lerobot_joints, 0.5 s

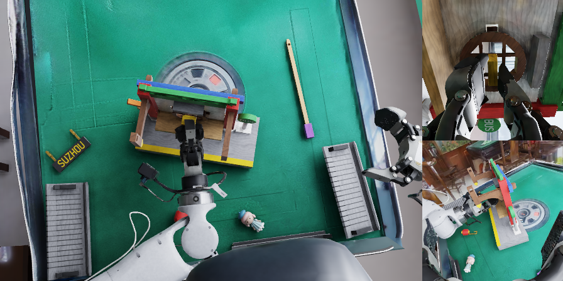R joints -25 15 -1 -116 -24 -48 -34, 323 -263 337, 47 88 1, 85 -45 -27, 120. L joints 69 -70 -19 -92 -17 -15 66, 429 54 155, 100 -3 2, -2 0 100, 10. Camera 216 33 1147, 17 -2 -98, -13 -99 0
{"right_j1.pos": -25.5, "right_j2.pos": 15.2, "right_j3.pos": -0.6, "right_j4.pos": -115.8, "right_j5.pos": -23.7, "right_j6.pos": -48.4, "right_j7.pos": -33.6, "right_grip.pos": 100, "left_j1.pos": 68.8, "left_j2.pos": -70.0, "left_j3.pos": -18.9, "left_j4.pos": -91.7, "left_j5.pos": -17.4, "left_j6.pos": -14.6, "left_j7.pos": 65.6, "left_grip.pos": 8}

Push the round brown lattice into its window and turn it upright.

{"right_j1.pos": -25.5, "right_j2.pos": 15.2, "right_j3.pos": -0.6, "right_j4.pos": -115.8, "right_j5.pos": -23.7, "right_j6.pos": -48.4, "right_j7.pos": -33.6, "right_grip.pos": 100, "left_j1.pos": 69.4, "left_j2.pos": -69.5, "left_j3.pos": -18.7, "left_j4.pos": -92.5, "left_j5.pos": -16.9, "left_j6.pos": -14.6, "left_j7.pos": 66.1, "left_grip.pos": 0}
